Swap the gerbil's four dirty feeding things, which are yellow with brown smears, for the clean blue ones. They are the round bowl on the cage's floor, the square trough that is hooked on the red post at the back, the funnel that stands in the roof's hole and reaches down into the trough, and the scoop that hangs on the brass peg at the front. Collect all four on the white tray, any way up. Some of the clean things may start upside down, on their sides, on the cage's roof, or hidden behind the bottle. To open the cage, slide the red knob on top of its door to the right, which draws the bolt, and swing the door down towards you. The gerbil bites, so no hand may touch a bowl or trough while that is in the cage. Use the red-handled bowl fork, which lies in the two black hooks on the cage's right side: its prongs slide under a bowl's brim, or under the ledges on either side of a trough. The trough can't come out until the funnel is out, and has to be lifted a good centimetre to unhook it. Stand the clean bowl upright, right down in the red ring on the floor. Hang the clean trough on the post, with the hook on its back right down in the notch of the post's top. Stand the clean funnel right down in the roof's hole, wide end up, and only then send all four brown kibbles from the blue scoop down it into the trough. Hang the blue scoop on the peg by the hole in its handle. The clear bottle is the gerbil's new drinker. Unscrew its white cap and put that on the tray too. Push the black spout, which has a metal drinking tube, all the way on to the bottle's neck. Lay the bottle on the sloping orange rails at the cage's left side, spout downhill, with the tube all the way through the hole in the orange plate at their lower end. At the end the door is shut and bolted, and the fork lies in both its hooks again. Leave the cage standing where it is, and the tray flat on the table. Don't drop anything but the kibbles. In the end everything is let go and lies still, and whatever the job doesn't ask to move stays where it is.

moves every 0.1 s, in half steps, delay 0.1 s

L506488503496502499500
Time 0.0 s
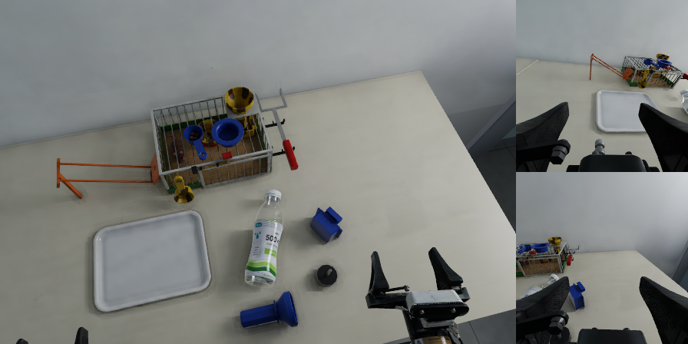C561 R566662296494514599600499506100 L414671262488526596598490515100

L511474506493506497500
L524442523483512493500
L538414538475516491500
L552402561469520490500
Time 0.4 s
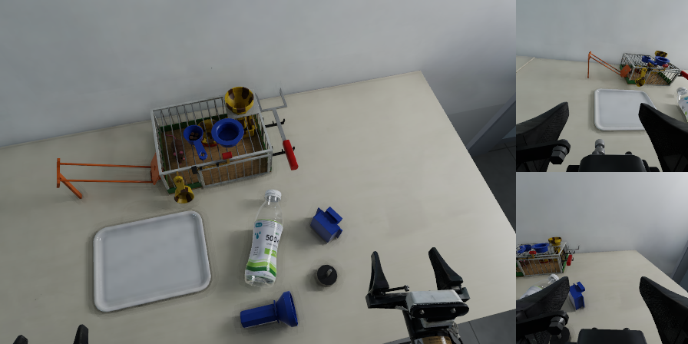C561 R566662296494514599600499506100 L416666264491533594599489513100

L561406575467520490500
L561432577469516490500
L554452571474512495500
L548466566476510497500
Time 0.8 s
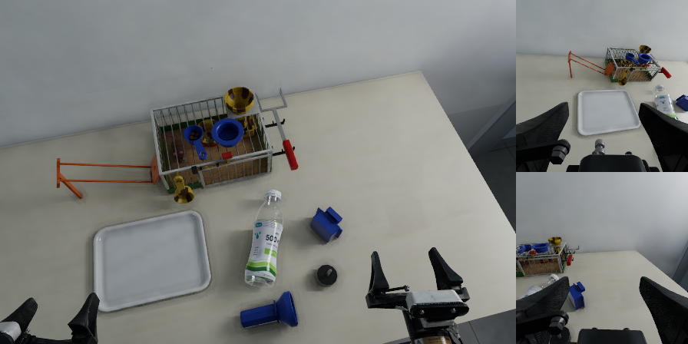C561 R566662296494514599600499506100 L425652275504549587599485504100

L534478545484506499500
L538484546486506499500
L547488552484508499500
L555486563482510499500
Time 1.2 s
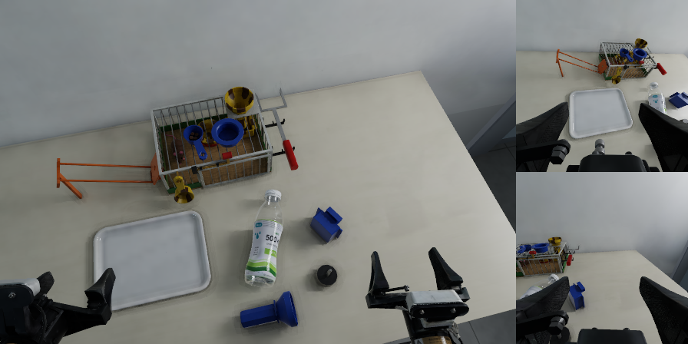C561 R566662296494514599600499506100 L432648284508557581599485501100

L540488546488506500500
L544494545488506500500
L556504549484506501500
L564500557484508501500
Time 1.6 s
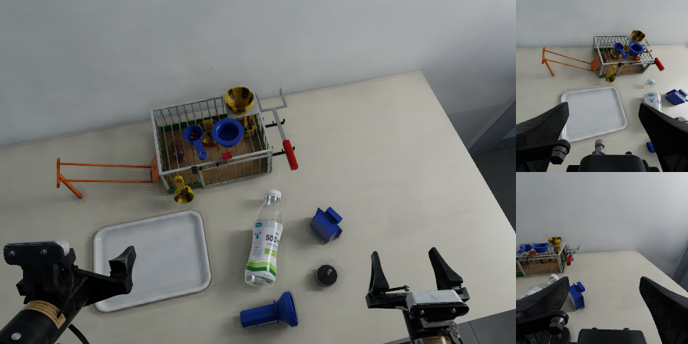C561 R566662296494514599600499506100 L439648292511565575599485498100

L547500542488506500500
L545506539489506502500
L557512543487506502500
L568518552485506501500
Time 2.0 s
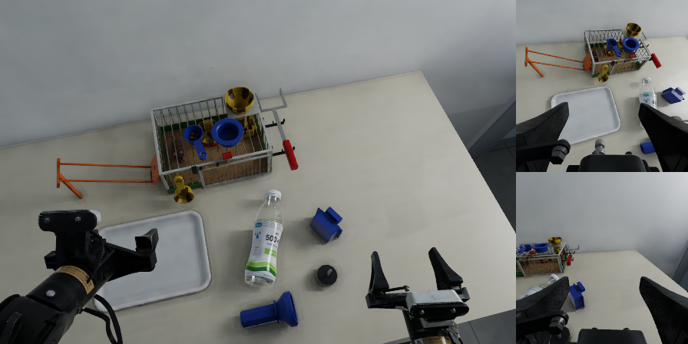C561 R566662296494514599600499506100 L447649300513571570599486496100

L550512536490504500500
L550516534489504502500
L558522536487504504500
L569528542487506504500
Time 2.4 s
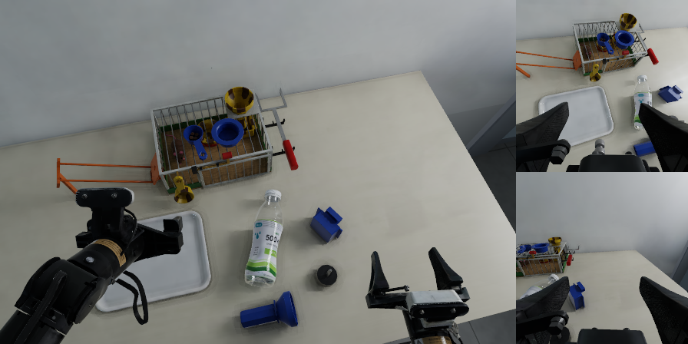C561 R566662296494514599600499506100 L456652307514576564599486494100

L549522530491504502500
L548524525491504504500
L556528529491504504500
L569536534489504506500
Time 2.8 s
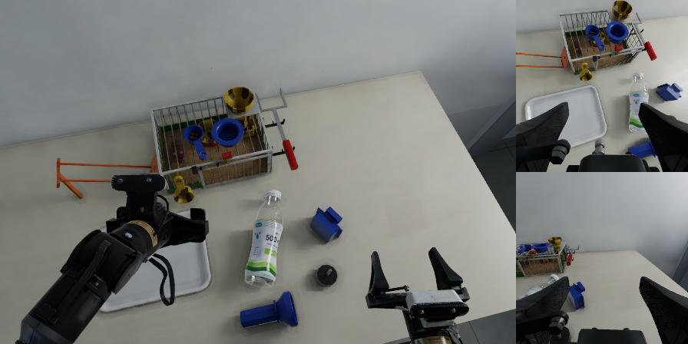C561 R566662296494514599600499506100 L465657312515580558599488492100

L549528522491504504500
L550532518491504504500
L555536519491504504500
L567544523491504504500
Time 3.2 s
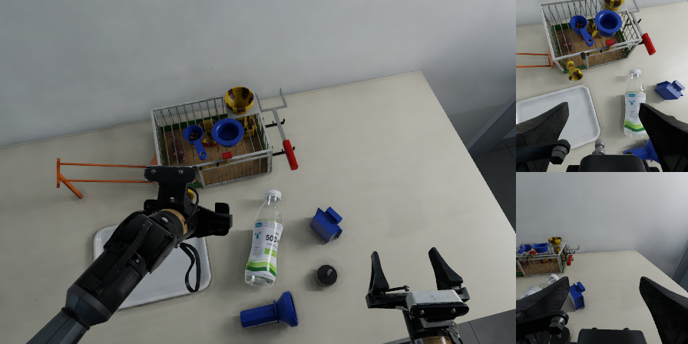C561 R566662296494514599600499506100 L473663316514583553599490490100

L550534514493502505500
L547536511493502505500
L553540512493504507500
L562550514491504506500
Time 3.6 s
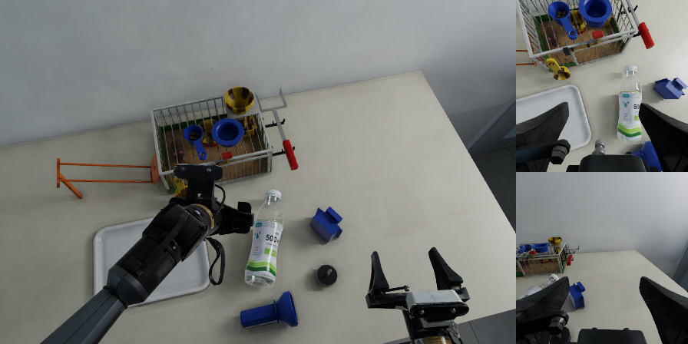C561 R566662296494514599600499506100 L482670318513586549599492489100

L547538509493504505500
L544542504493502505500
L551546502493502507500
L558554503493502507500
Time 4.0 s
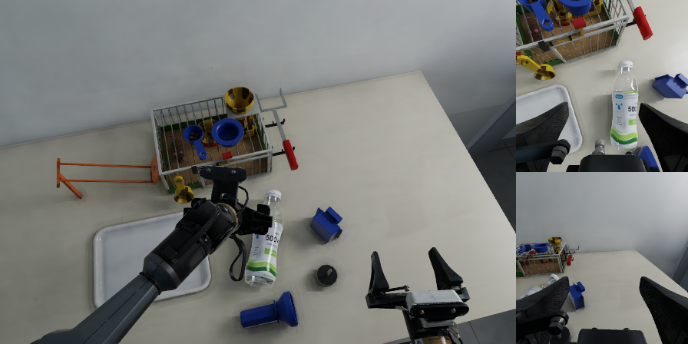C561 R566662296494514599600499506100 L490678320511589544599494487100

L545540500495502505500
L539538497495502505500
L535534497495502505500
L533532498497502506500
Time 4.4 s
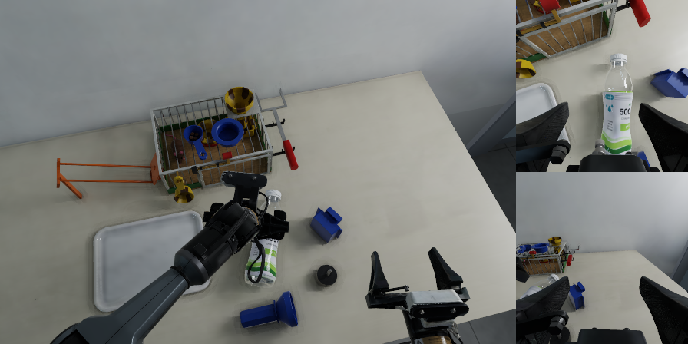C561 R566662296494514599600499506100 L497686320509591540599496486100

L529530497497502506500
L525526497
L521518498497502504500
L516514499
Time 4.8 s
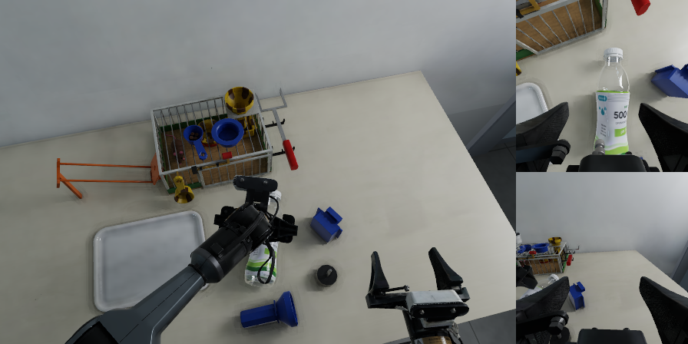C561 R566662296494514599600499506100 L501691319508592538599498485100

L515512499
L515512497
L515512495500500502500
L517512497
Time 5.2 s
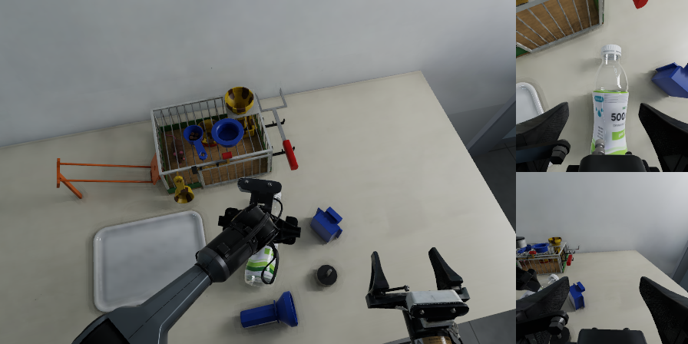C561 R566662296494514599600499506100 L503694319507593537599499484100

L513506498
L508502500
L504498499
L504496499
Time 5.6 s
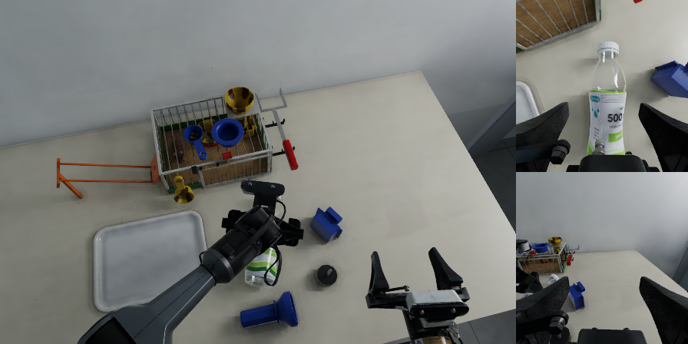C561 R566662296494514599600499506100 L504695319507593537599499484100

L504496499
L504496499
L504498501
hold
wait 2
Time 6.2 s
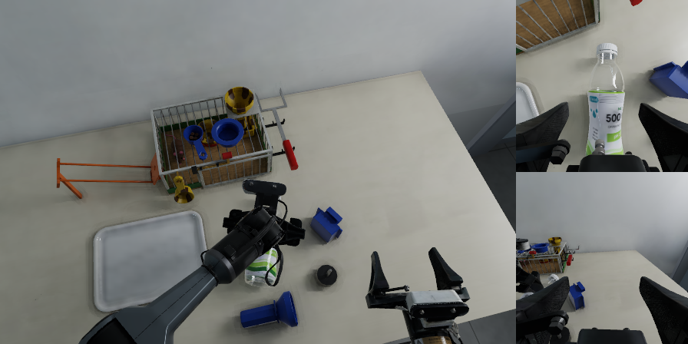C561 R566662296494514599600499506100 L505695319506593537599499484100

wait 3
L504506503
L505514505502502500500
L508530512
L511540516
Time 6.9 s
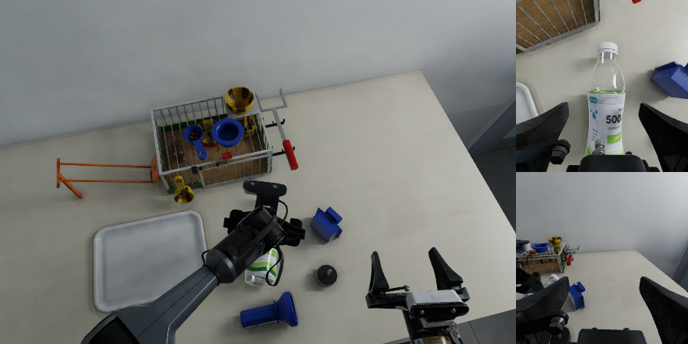C561 R566662296494514599600499506100 L505696319506593537599500484100

L511536516504502499500
L509528516
L509522516
L507520516
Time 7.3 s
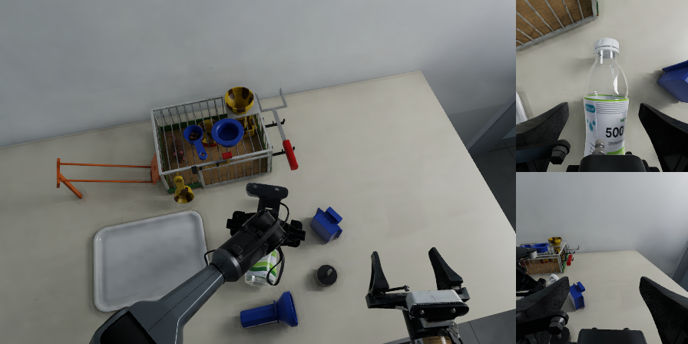C561 R566662296494514599600499506100 L505703321505593538599501484100

L506518513
L506514513
L506508511
L506508513
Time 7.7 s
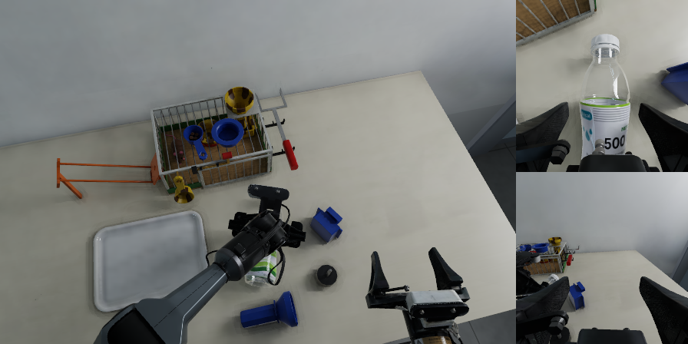C561 R566662296494514599600499506100 L506706322505593538599501483100

L504510513
L504508513
L502504511
L502500511
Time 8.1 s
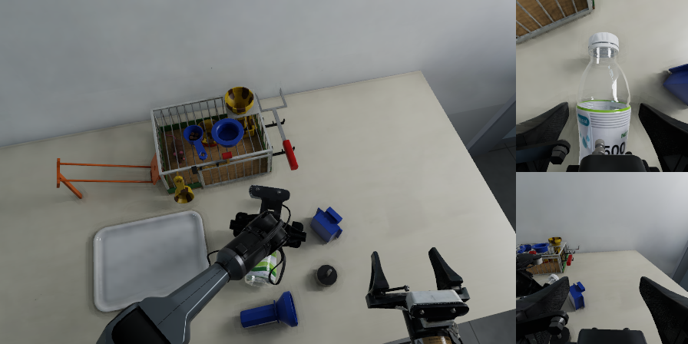C561 R566662296494514599600499506100 L507708322505593538598501483100

L500498510
L500496510
L500496510503500496460
L500498508503500496460
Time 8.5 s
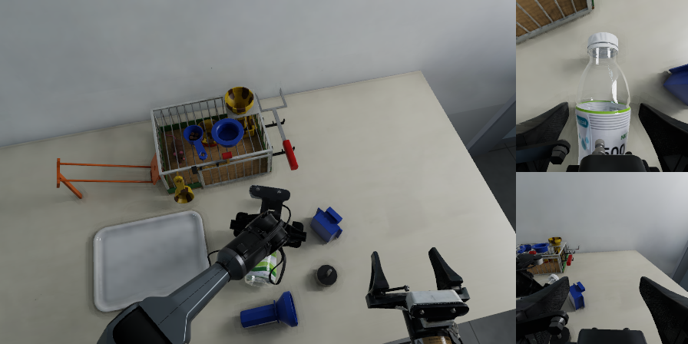C561 R566662296494514599600499506100 L507709323506592538598501483093

L498498508502500498470
L499498504500500498486
L498500502500500500486
L500500500500500500486
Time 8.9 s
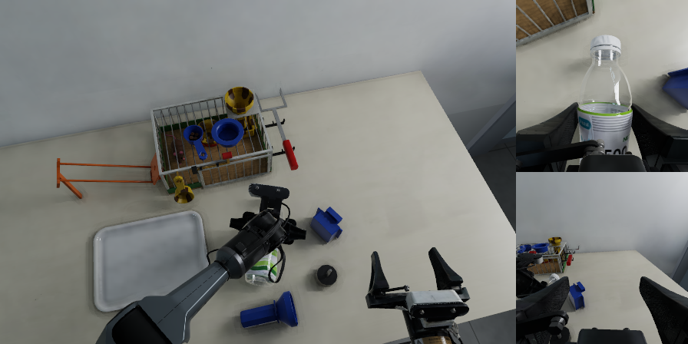C561 R566662296494514599600499506100 L507708324506592539599500483069

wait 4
R498498500499500504500 L500486498
R496498501498498510500 L500474498
R489496502494498521500 L498448512506504499490
R485492501492496531500 L495424526515508497490
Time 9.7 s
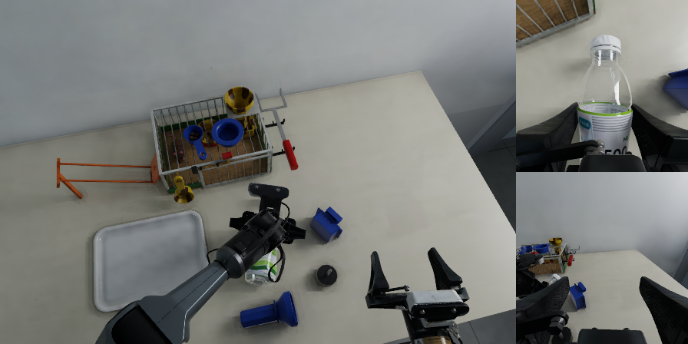C561 R566662296493514599600502507100 L507708324506592539599500483069

R485490501493496527500 L495426526515508497490
R484488501492496529500 L492422541523512496490
R481488503490496533500 L489424555531518496490
R485488503490498529500 L493436549529518497490
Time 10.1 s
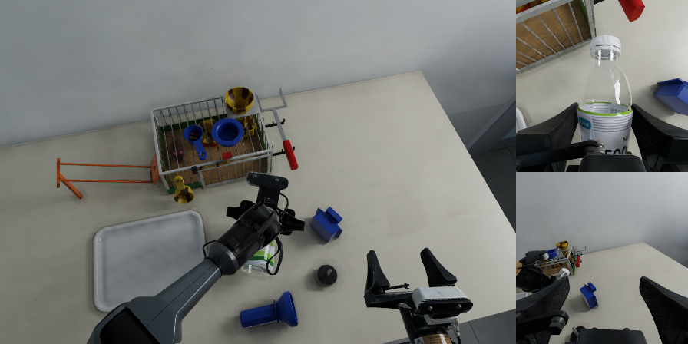C561 R564662296489517598598518508100 L506699329510588546598500478069

R481486503490498533494 L488434551533520498490
R477486502487496538494 L484432552536524501490
R473484503483496544494 L482426552542528502490
R473484503483496546500 L480422553544530504490
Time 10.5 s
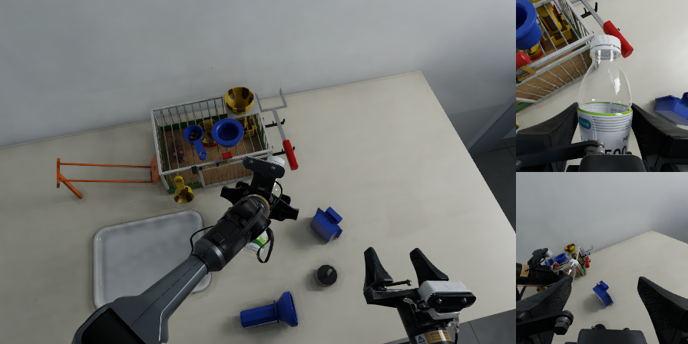C561 R560661296483521596593537508094 L504690338517579559594504467069

R471484503481496545500 L479424545544532506490
R471484503481496545500 L481428537541534508490
R471484503479498545495 L481434527541534510490
R471484503479498545495 L482438519541534510490
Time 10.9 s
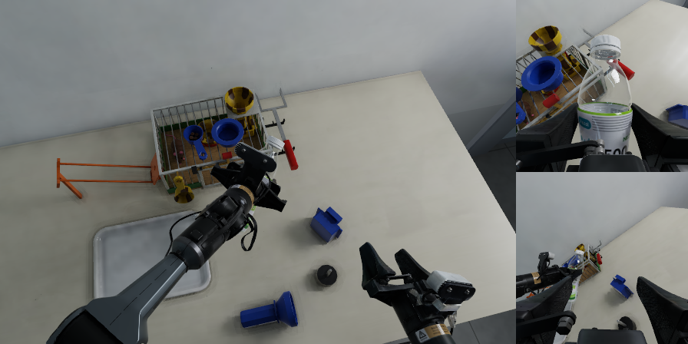C561 R556659296476526594580560504091 L500681346526565571587516453069

R469484502477498545500 L486444510541536512490
R467486502477498545500 L487448502539536511490
R467486502478498543495 L489454494536536513490
R467484502476498542495 L490458486536538513490
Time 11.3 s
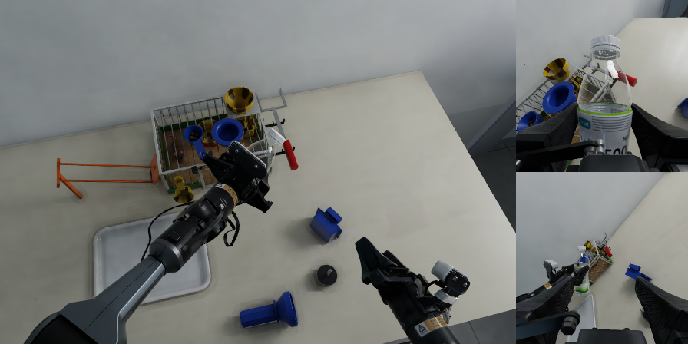C561 R551657296468530590562578496086 L497675348537553576575532441069

R465484501476498540495 L492462476534538513490
R464484499474498540500 L494466468535540511490
R462484499474498540500 L496470458535540511490
R462484499472500539500 L497472453533540508490
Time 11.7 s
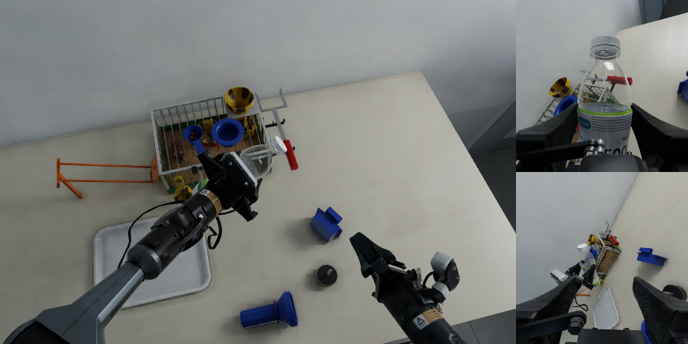C561 R546655296460534585543589484081 L495672345551543575558548434069

R462484499470502539500 L497474442533540508490
R462484499470502539500 L498474436531542506490
R464486497471502537493 L498474426532544504490
R465486500469504535493 L499474418530544502490
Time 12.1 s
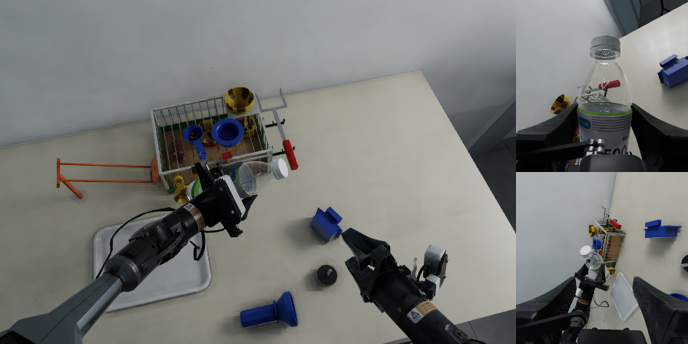C561 R539653295451538579521593468079 L494670336566534567538561431069

R465486500469504533495 L498474412531542500490
R466486498470502531500 L499474408529540499490
R476490499480502521500 L499476433523528498490
R476492499478500520500 L497474432521528496490
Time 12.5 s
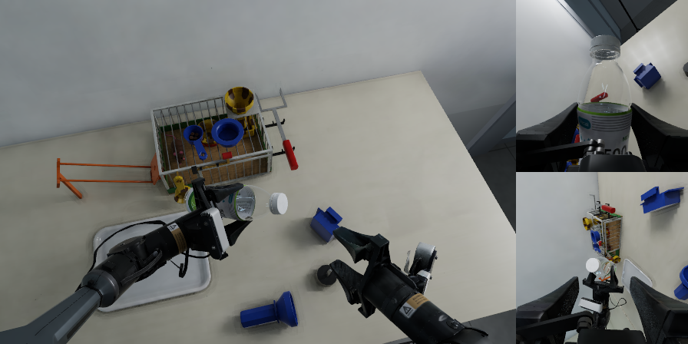C561 R534652295445541573503588453073 L494668323580526554522571433069

R470490496475500524500 L494472426522528494490
R472490497480500521500 L496476436518524493490
R470488496475502522495 L498478449513518494490
R466486496471502525495 L498478459511514494490
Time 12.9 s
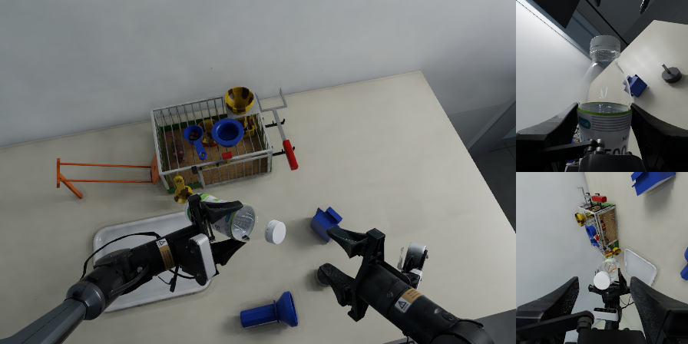C561 R529651294440543568492581442072 L494665312588520544514577438069

R462484497466504528495 L495482473509510496490
R460486494464502528500 L497486485505506497490
R459486492464502530500 L497490493
R461488491466502526500 L499492496
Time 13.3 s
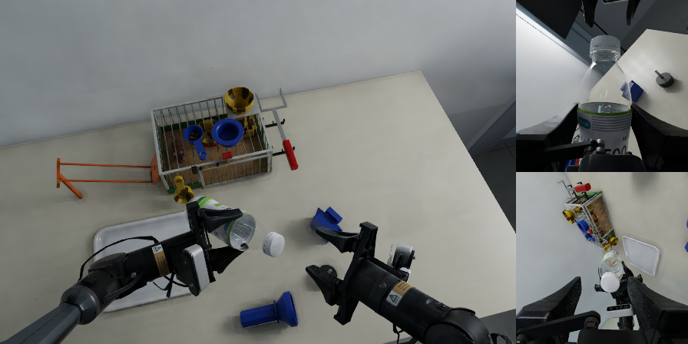C561 R524649293435546561480567429066 L493664309590517540512579440069

R469488492472502521500 L498490498
R475490493477502516495 L498490498
R477492494479500514495 L498492498
R477492494481500513500 L498494498
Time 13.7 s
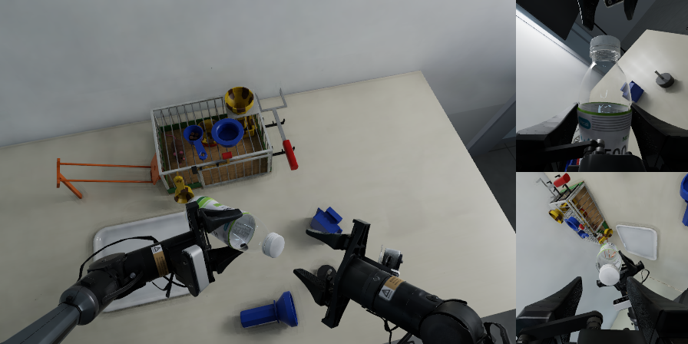C561 R519648292431547555472553420063 L493663308590516539512579440069

R478492496481500513500 L500498500
R482492497486500510500
R484492497488500508500
R484492497488500508500
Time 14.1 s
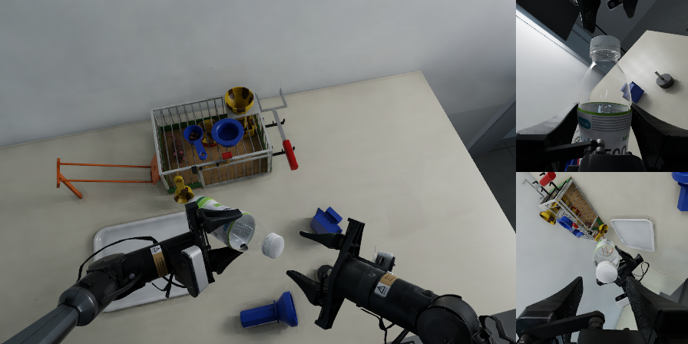C561 R517647291428547551468544416062 L493662308591516539512579440069

R488494498491500506500
R492496498493500503500
R494496499
R494496499
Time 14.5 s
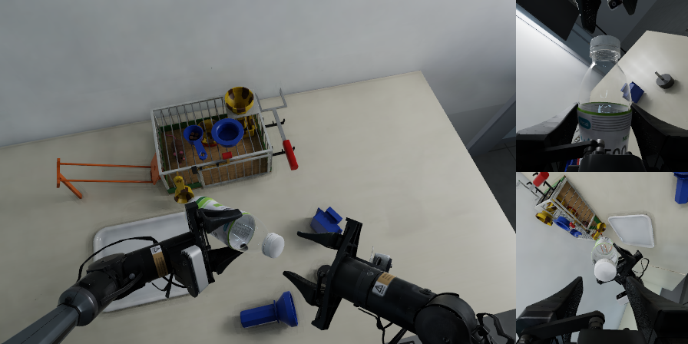C561 R515647290427547550466539414062 L493662308591516539512579440069

R496498501
hold
hold
hold
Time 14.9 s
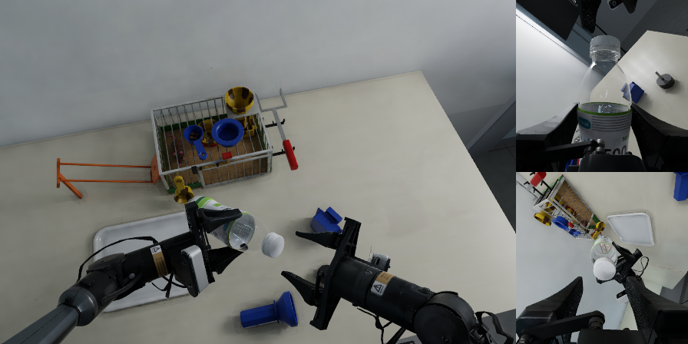C561 R515646290427547549466538414062 L493662308590516539512579440069

hold
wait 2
R498502502
R493502503
R486508508
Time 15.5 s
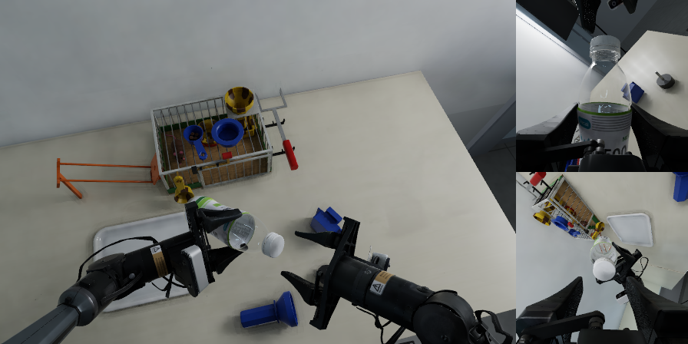C561 R515646290427548549467538414062 L493662308590516540512579440069

R481510515
R478510520504504501500
R480512521502506500500
R484512519502506500500
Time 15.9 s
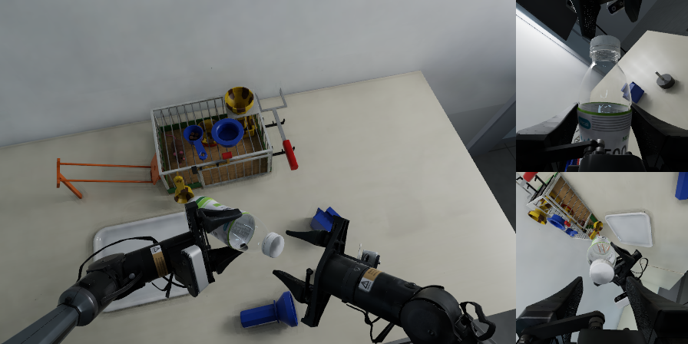C561 R511648292427548548468539413062 L493662308590516540512579440069

R489512516
R489510514
R490510512
R491510513
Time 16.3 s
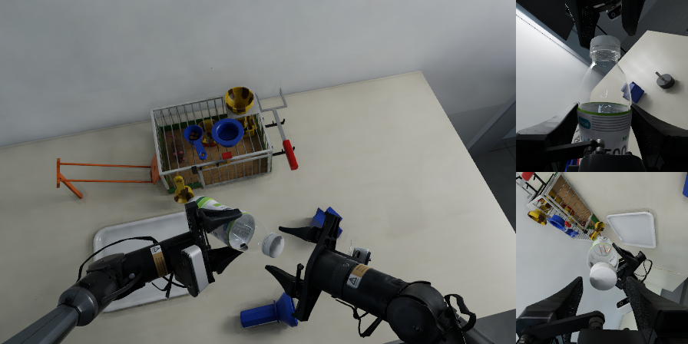C561 R508650294428548549467539414062 L493662308590516540512579440069

R492510511
R492508509502504500500
R497506507
R501504506
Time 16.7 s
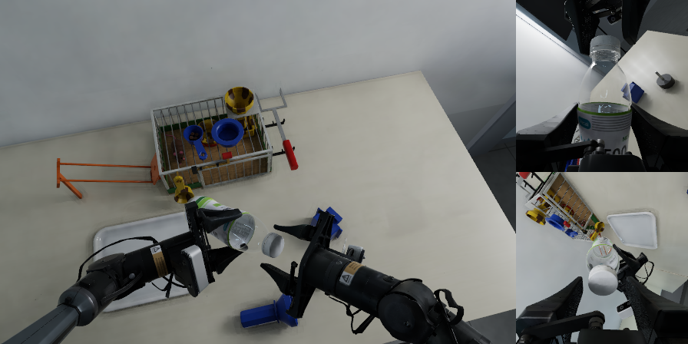C561 R506651295428548550467539414062 L493662308590516540512579440069

R503504505
R504504503
R504504503500502500465
R504504503500502500465
